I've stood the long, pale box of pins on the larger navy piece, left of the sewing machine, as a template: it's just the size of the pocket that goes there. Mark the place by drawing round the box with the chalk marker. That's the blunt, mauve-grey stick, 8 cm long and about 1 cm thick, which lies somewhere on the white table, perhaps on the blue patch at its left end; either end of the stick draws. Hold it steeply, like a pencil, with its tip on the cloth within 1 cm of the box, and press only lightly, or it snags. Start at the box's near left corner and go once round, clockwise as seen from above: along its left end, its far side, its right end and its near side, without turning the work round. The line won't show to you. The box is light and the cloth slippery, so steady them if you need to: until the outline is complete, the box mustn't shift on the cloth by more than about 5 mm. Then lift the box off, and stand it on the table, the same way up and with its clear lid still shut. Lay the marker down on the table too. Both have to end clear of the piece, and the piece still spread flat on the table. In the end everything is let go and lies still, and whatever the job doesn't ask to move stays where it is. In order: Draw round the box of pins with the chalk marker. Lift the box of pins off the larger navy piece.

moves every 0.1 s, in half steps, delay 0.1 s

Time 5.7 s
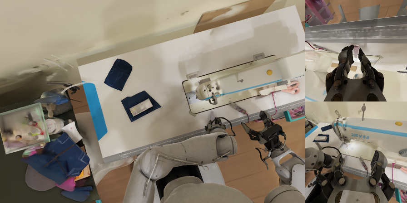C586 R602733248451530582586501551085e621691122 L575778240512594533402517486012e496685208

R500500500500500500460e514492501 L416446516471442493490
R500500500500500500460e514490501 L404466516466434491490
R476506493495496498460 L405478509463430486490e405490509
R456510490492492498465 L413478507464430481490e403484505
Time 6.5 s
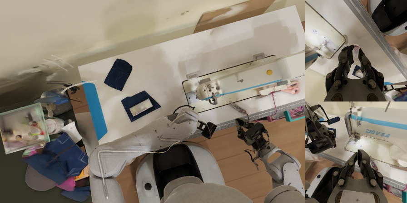C586 R582740244442545568578507562000e625694126 L537766242527596498465508407012e454680206

R368530496479472495500 L395484504485430460490
R367532502477474496500 L398484501490430460490
R367534506474478498500 L397486504496430459490
R370536512471484497500 L398488501498432458490
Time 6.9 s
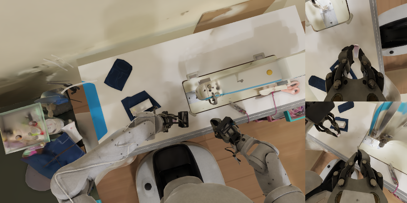C586 R556749243434559547567517573000e625707139 L517762243553584512517504401012e429681186

R374542519468496499500 L394490501505432459490
R373544526466506500500 L394492501510430460490
R378548535462516500500 L391498496518432465490e460498364
R380548543460522501500 L392502495523432467490e476500381
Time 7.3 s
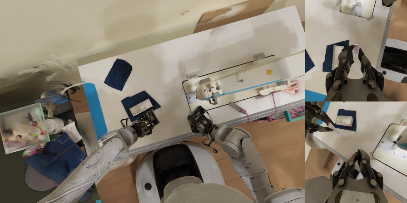C586 R533760246437571532570533564000e610722158 L496759245561563548562500422012e416681162

R384550554460528501500 L403510493524438473490
R388552558459530500500 L415516489523446479490
R406546553463526499500 L433512493518456483490
R422540549470520500500 L444516494514464488490
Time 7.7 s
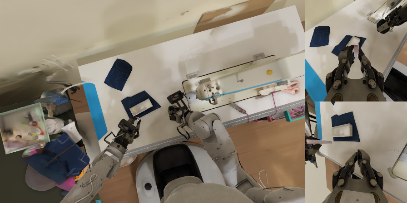C586 R513771256443579522580547537000e588727173 L478760245544542579588498452011e414682147

R452528537481514499500e462494564 L463508499510478493490
R471520527488508500500e490498549 L478508498504488495490
R492510514 L489500504504494498490
R503508505 L496500502
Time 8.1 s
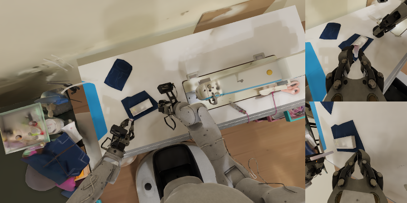C586 R505775262444581517582551528000e580726183 L473762244537536586592496462011e415684144

R505504502
R503504501
R503504501 L497498504
R504504500 L497498504
R503502501
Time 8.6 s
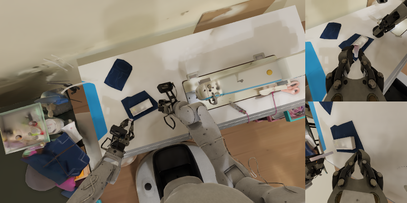C586 R505775262444581518582551527000e580726183 L473762244536536586593496462011e415684144

hold
hold
hold
R504514498488512500500
R504526495475524500500
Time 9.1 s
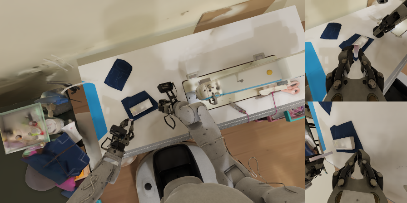C586 R506776262445582517583551523000e580726184 L473762245536536586593496462011e415684144

R502530495471526502500
R498526496471526502500e492496518
R496520497480518502500e504500520
R502518504491508500500
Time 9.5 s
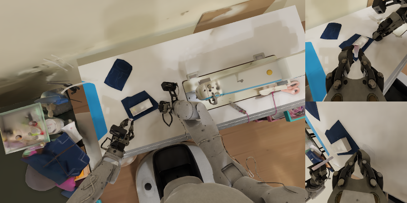C586 R506781260447584511584554500000e578726185 L473762245536536586593496462011e415684144

R501514502
R501510502
R503506501
R504506498e511502508
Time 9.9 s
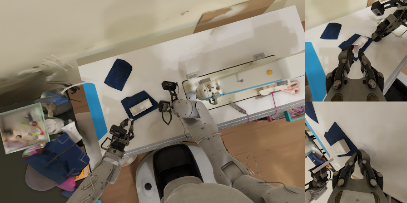C586 R505783261446584511584554497000e578726187 L473762245536536586593496462011e415684144

R504506498e511502508
R504506500
R504506500
R504504498
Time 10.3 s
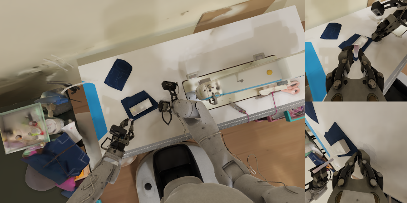C586 R505783261446584511584554497000e579726187 L473762245536536586593496462011e415684144

R504504498
R504504498
R504504498
R504504498
R504504498
R504504498
R502504499
R502504499
L502508504
R500502500 L502516508502500504490
L502524508
L503528505
Re514502508 L504528503
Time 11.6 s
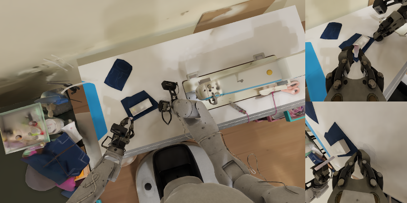C586 R505783261446584511584554497000e580726188 L472765247535536587593499463011e417687146

Re515502510 L506524499
R502504499 L505518497
L504516495
L504508495
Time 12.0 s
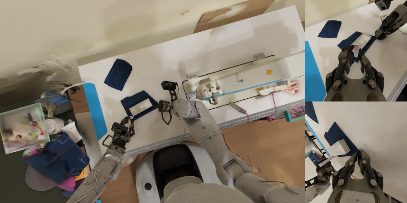C586 R505783261446584511584554497000e581726188 L473769248535536587593499463011e418689147

L506506494
L502502499
L495502503
L488502516
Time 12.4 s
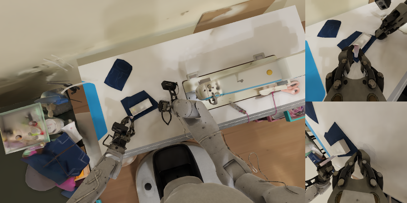C586 R505783261446584511584554497000e581726188 L473769248535536586593498463011e418690147

L483502527
L480502534
Re511502508 L478502535
Re514502508 L478502535
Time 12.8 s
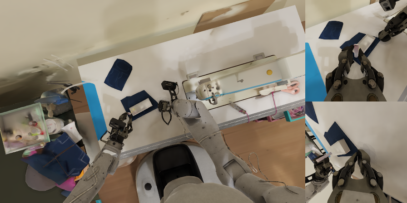C586 R505783261446584511584554497000e581726189 L470769253536536586593498462011e419690150

R502502499 L480502534
L487502526
L492502515e507510501
L498502505e504508495
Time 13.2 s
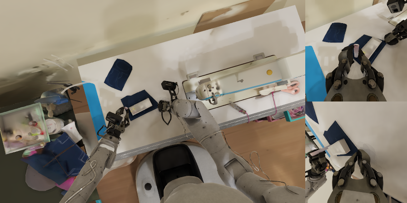C586 R505783261446584511584554497000e582726189 L466769260535536586593499463011e420691152

hold
L503504496
L503502496
L503502496
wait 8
L504500507
L509500516
L522500520
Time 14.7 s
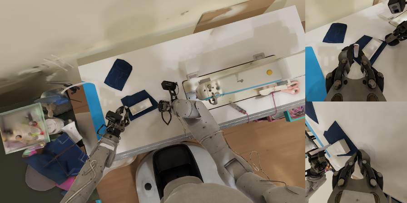C586 R505783261446584511584554497000e582726190 L467769261536536586593498462011e421693153

L529500520502500499490
L536500519
L535500522
L537500521
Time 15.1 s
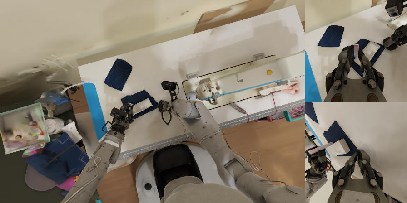C586 R505783261446584511584554497000e582726190 L474769264536535587593498462011e423696156

L537500521
L538500520
L537500521
L538500520
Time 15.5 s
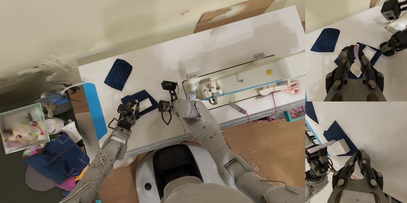C586 R505783261446584511584554497000e582726190 L480769268536535587593498462011e426698158

L537500521e522522511
L537500521e525522512
L535500522
L535500522
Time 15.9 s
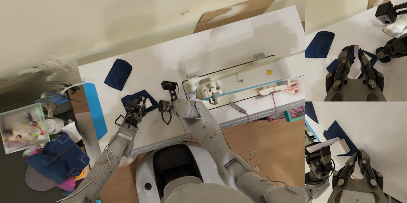C586 R505783261446584511584554497000e582726190 L489769272536535586593498462011e430702162

L534500520
L526500513
L517500507
L506500503
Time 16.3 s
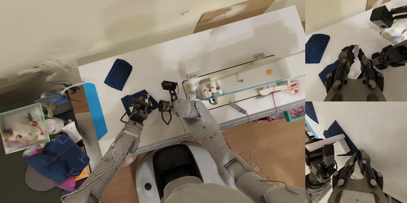C586 R505783261446584511584554497000e582726190 L494769274536535586593498462011e433704164

hold
hold
hold
L502500499
L506502494
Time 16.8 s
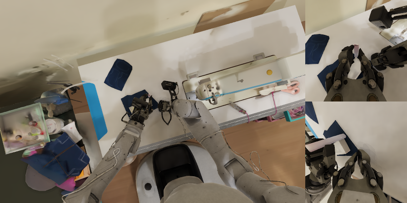C586 R505783261446584511584554497000e582726190 L494769274536535587593498462011e434704164

L514502479
L519500467501500497490
L521502459
L519502460
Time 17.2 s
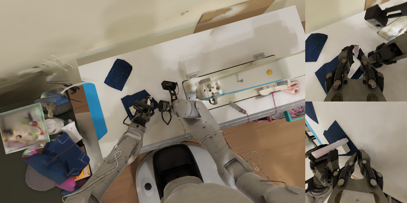C586 R505783261446584511584554497000e582726190 L497769270536534587593498463011e433705162

L519502460
L519502460
L513502470
L508500477
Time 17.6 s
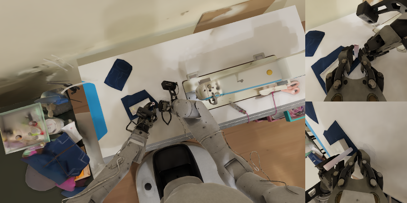C586 R505783261446584511584554497000e582726190 L500769264536534587593498463011e432705159

L500500488
L500500496
hold
hold
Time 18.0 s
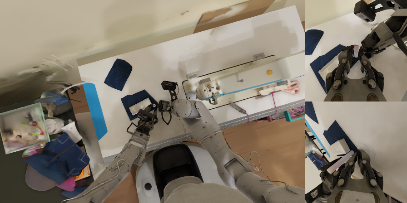C586 R505783261446584511584554497000e582726190 L501769262536534587593497463011e432705157

L495500496
L489500492
L479502486
L471502484
L463502482
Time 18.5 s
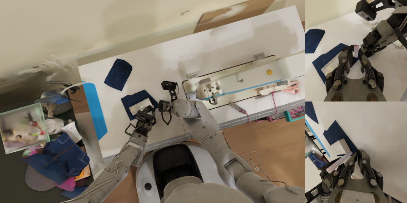C586 R505783261446584511584554497000e582726190 L497769260536534587593498462011e430703156

L460502481
L461502478
L461502478
L461502478
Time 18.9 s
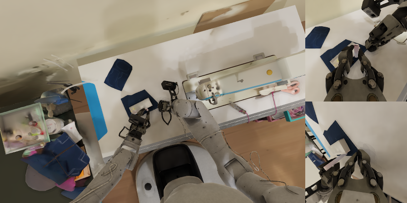C586 R505783261446584511584554497000e582726190 L491769256536534587593498462011e427700152

L460502481
L460502481
L459502479
L461502478e489486472
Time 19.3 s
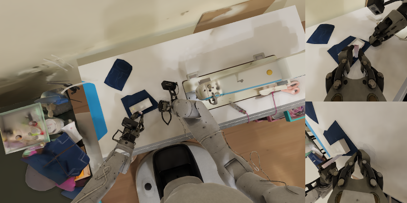C586 R505783261446584511584554497000e582726190 L483769253536534587593498462011e423697149

L461502478e489486472
L462502480
L463502482
L471502488
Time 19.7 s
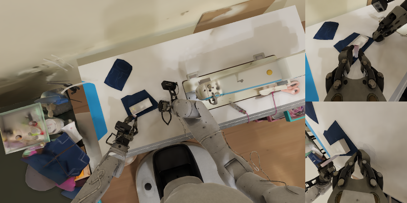C586 R505783261446584511584554497000e582726190 L476769249536534587593498462011e421694145

L478502494
L483502502
L484502509
L487502509
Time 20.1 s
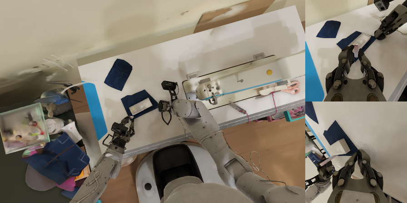C586 R505783261446584511584554497000e582726190 L472769248537534587592497462011e420692144

L491502505
hold
hold
R502480499504490498500 L489488497496498502490
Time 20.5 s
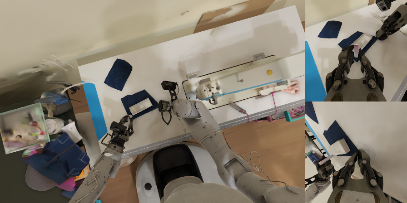C586 R505783261446584511584554497000e583726190 L472769249536534587593498462011e420692144

R502460499508480498500 L480476493
R490440503521450500540 L467476502471500514490
R476428506533426502540 L461486512444500523490
R472438511538418502540 L458478523440502528490
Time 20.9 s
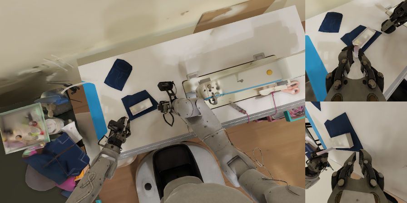C586 R505777260446584504582552522019e586726195 L467769247533552579593497464011e417686144

R468452508538416502540 L461484521440502528490
R467470506537414501530e512466589 L459494525439502526490
R466478505536414499516e503460589 L461498528441502525490
R468488508538416498500 L456506528439500526490e535530606
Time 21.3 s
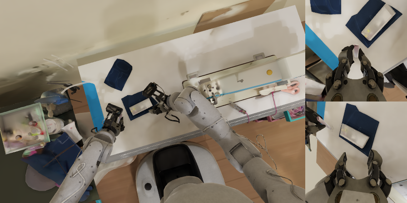C586 R498770260447584490544537582070e588720212 L456771248516591539593499464011e417683158

R460490506537416501500 L459512525437502527490e552530622
R452492503535416501500 L460518526439500526490
R445492503535416501500 L459520525437500527490
R447492504531428499500 L466522521444500523490
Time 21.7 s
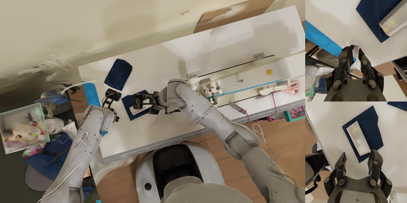C586 R491770260456588482487514598070e582711224 L446776250497600492593500463011e429687181

R451494502527438499500e450438546 L469520519454500520490
R462494498517456502500e466448539 L477514512469500514490
R481496503513472500500 L489508508480498509490e577484563
R490494503506486499500 L494502506491498505490e540486533
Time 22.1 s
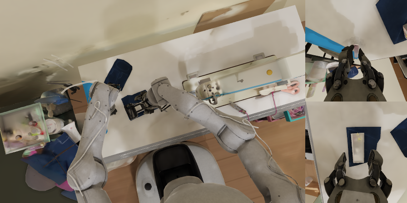C586 R485771261462590480458502591070e575703230 L443779252488594469593499462011e445687199

R489492497 L492496507
R491490496 L497498504
R493492495
R493492495
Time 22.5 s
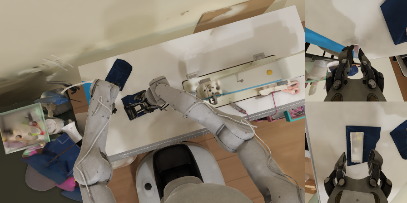C586 R484771261463591480455501589070e573701231 L442779252486593466593500463011e450686203

R493492495
R494494497
R495496498
hold
hold
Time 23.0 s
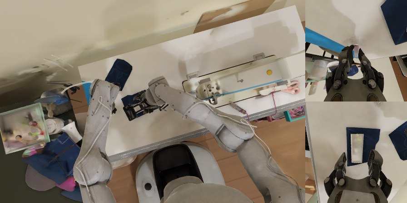C586 R484770261463591480454501589070e573701231 L442779252486593466593500463011e450686203

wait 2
R502510499 L500502500
R501518497500502500500 L500506500
R500534496 L501510502
R498546492500504500500e496494505 L503512501
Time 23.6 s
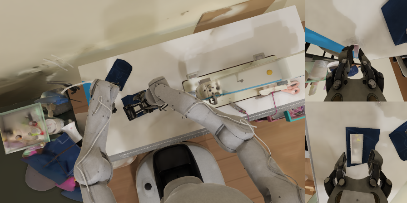C586 R483772261462590480455500589070e573701231 L442779253486593467593501463011e450686203

R497544490e492488507 L502512499
R500534500 L501512497
R496518502 L501510497e517494511
R494510497 L501508497e515494510
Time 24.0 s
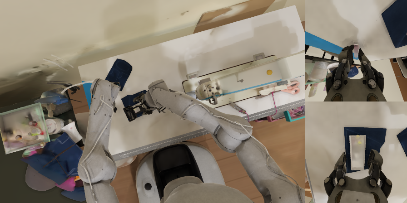C586 R482779259462590481456501590070e571700231 L443782253487593467593500464011e453686204

R496504500500500500465 L493500499499502503520
R501502502500500500465e498492505 L499500498498500501520
R501500502502500499476 L501502497497500499517
R502502504502500499489 L502502499
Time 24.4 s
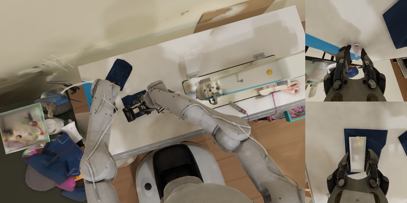C586 R482780259462590480456501590047e570699231 L442782253486593466593500463029e455685205

R501500502500500500489
R500500500500500500489 Le494500497
Le494500497
Le492500498
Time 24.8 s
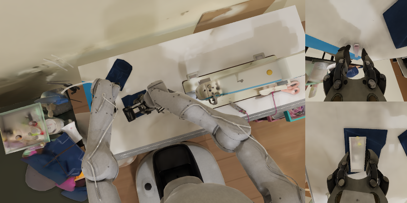C586 R482780259462591481456501590047e570699232 L442782253486593466593500463030e456685206

Le492500498
Le491500496
Le489500497
Le489498497
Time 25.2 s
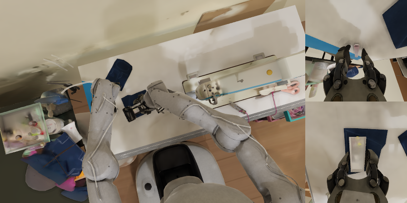C586 R482780259462591481456501590047e570699232 L442782253486593466593500463030e456685206

Le489498497
Le489500497
Le489498497
Le489498497
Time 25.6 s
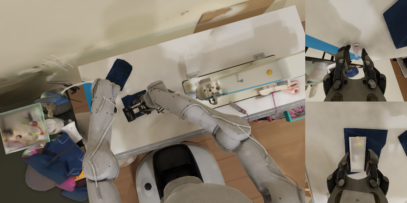C586 R482780259462591481456501590047e570699232 L442782253486593466593500463030e456685206

Le488500495
Le488498495
Le488498495
Le488500495
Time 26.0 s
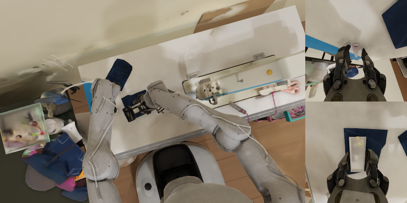C586 R482780259462591481456501590047e570699232 L442782253486593466593500463030e456685206

Le488500495
R502488499 L503488505e486494499
R501476497 L503476510e484488500
R513466477 L502452512e459474495
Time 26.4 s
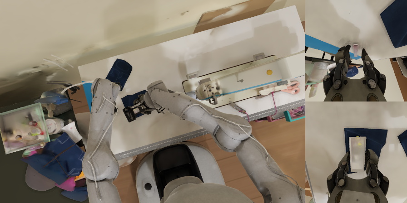C586 R482778259463591481456501590047e573700232 L442780254486593465593500462030e454684206

R527460458 L501436511e440464490
R541478437e583520510 L495436503
R546496430e582518503 L493446495
R551518434 L490464490
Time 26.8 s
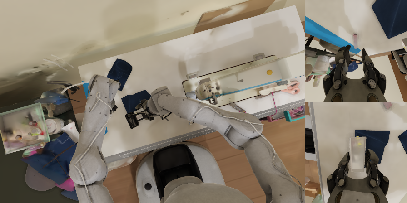C586 R488772249462591482456500590047e584703233 L443769254487593466593499463030e446678205

R543526440 L491476491
R529536461 L495488496
R517540477 L497494499
R508530489 Le499478507
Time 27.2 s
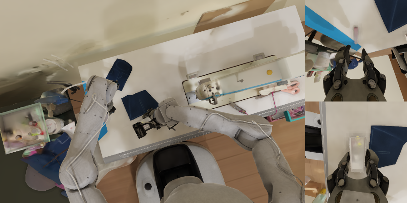C586 R493777241462590481456500590047e592706232 L442766253487593466593500463030e442674204

R505522493 Le500474509
R501510497 L492496502
R501506497 L496498502
R500502496
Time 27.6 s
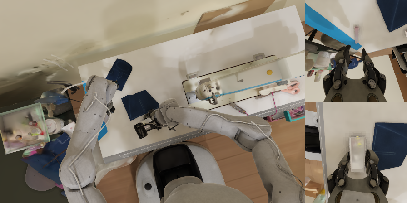C586 R494780240462591481456500590047e592707231 L442765253486593466593500463030e442671205

R500502496
hold
hold
hold
